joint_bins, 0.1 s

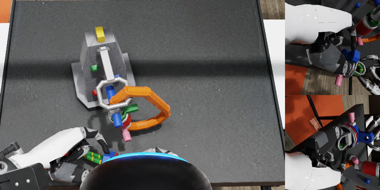R joints -1 -47 61 -5 8 -23 -34, 193 5 90, 17 97 -18, 99 -17 0, 41, tips 5 72 184, -5 130 181, -14 82 116, -32 84 115, -51 89 116. L joints 0 76 -33 -19 -23 -15 -5, 204 61 124, -17 -89 -43, -98 18 2, 25, tips -3 -77 183, -12 -121 178, -21 -81 116, -38 -83 114, -56 -87 113. Camera 2 17 861, 42 -3 -91, -1 -100 3

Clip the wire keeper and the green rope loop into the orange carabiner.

131 121 126 129 130 119 130 125 128 128 128 128 128 128 128 128 128 128 128 128 128 128 128 128 128 128 128 128 128 128 0 128 128 128 128 128 128 128 128 128 128 128 128 128 128 128
